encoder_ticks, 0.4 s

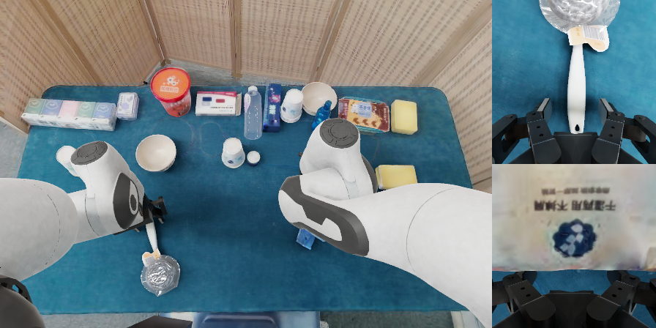R joints 0 20 13 -133 -12 151 90, 507 -125 57, 0 -2 -100, -92 38 -1, 85. L joints -9 11 17 -152 -15 148 130, 348 303 24, -23 -12 -97, -46 89 0, 58. Camera 243 21 854, 36 4 -93, 13 -99 1
2053,2270,2194,538,1917,3769,3073,85,1950,2177,2245,317,1876,3730,3527,58

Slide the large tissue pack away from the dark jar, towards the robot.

2018,2229,2207,487,1953,3780,3023,85,1951,2177,2245,317,1876,3731,3527,58
